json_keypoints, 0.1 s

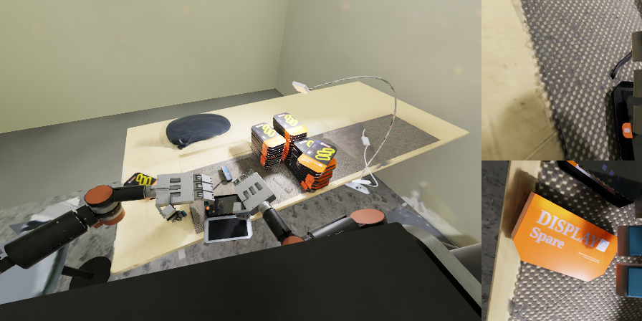R 446 -100 30, 5 -27 -96, -96 25 -12, 53, tips -99 -55 142, -118 -139 144, -78 -135 135, -51 -150 132. L 458 123 49, 25 11 -96, 53 -85 4, 68, tips -101 56 141, -114 139 143, -87 155 141, -57 167 137. Base. Head -11 49. Camera 125 -14 648, 67 -12 -74, -18 -98 0
{"right": {"points": [439.3, -68.2, 145.8, 480.9, -109.2, 34.8, 410.4, -91.0, 25.9], "thumb": [-98.9, -54.9, 142.2], "index": [-118.1, -138.8, 144.2], "middle": [-77.9, -135.0, 135.5], "ring": [-50.9, -149.9, 131.6]}, "left": {"points": [427.3, 110.1, 164.5, 480.9, 85.8, 51.0, 434.4, 160.8, 47.4], "thumb": [-101.0, 56.4, 140.6], "index": [-114.2, 139.2, 143.0], "middle": [-86.8, 155.3, 141.5], "ring": [-57.1, 167.0, 137.1]}, "base": [0.0, 0.0, 0.000], "head": [-0.200, 0.848]}

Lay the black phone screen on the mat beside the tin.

{"right": {"points": [439.2, -68.7, 158.9, 479.9, -109.4, 47.7, 411.1, -91.7, 39.1], "thumb": [-99.4, -54.7, 142.3], "index": [-118.3, -139.1, 144.3]}, "left": {"points": [427.8, 117.1, 186.1, 482.6, 92.0, 72.8, 434.9, 168.9, 68.9], "index": [-114.5, 139.8, 143.1], "middle": [-86.7, 155.2, 141.5]}}
